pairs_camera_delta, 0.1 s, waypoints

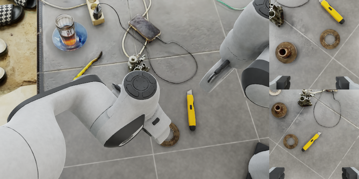R 248 -47 745, -3 38 92, 73 -63 28, 78. L 11 92 797, 0 36 93, 71 66 -25, 62. Camera 994, 0 -38 -92

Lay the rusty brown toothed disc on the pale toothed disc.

R: position x=+28 y=-21 z=+10 rotation rx=-0.4 ry=+4.5 rz=+5.8 | L: position x=+25 y=+9 z=+36 rotation rx=+0.5 ry=+0.2 rz=-1.5 grip=+4
